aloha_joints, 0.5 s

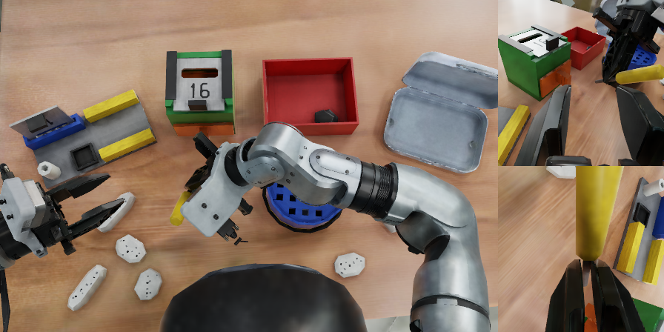R joints -73 -29 56 -8 -4 14 62, 238 90 103, -5 65 -76, 62 62 48, 5. L joints 19 70 21 -10 -65 2 -63, 224 191 157, 47 -86 -19, -86 -49 12, 35. Camera 113 16 689, 25 -1 -97, -4 -100 0
[0.333, 1.230, 0.375, -0.168, -1.141, 0.033, -1.108, 0.42, -1.282, -0.511, 0.976, -0.139, -0.069, 0.238, 1.074, 0.07]

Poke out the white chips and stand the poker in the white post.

[0.173, 1.252, 0.230, -0.239, -1.036, 0.009, -0.988, 0.41, -1.215, -0.564, 0.889, -0.098, 0.013, 0.178, 1.050, 0.00]
